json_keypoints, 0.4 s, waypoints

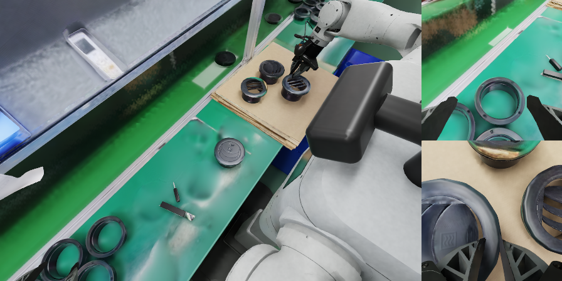R 246 -566 130, 16 24 -96, 83 -56 0, 18. L 368 451 202, 47 -61 -64, -79 -62 0, 82. Camera 109 197 755, 30 -38 -87, -78 -62 0
{"right": {"points": [226.9, -594.4, 244.6, 230.1, -555.4, 129.6, 261.5, -576.5, 129.5]}, "left": {"points": [311.3, 523.9, 279.1, 327.8, 419.8, 202.4, 408.1, 482.6, 202.1]}}

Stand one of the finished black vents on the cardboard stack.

{"right": {"points": [223.0, -648.9, 223.0, 234.2, -616.4, 107.6, 250.2, -628.5, 107.5]}, "left": {"points": [310.6, 523.8, 278.4, 327.3, 419.8, 201.7, 407.7, 482.6, 201.8]}}
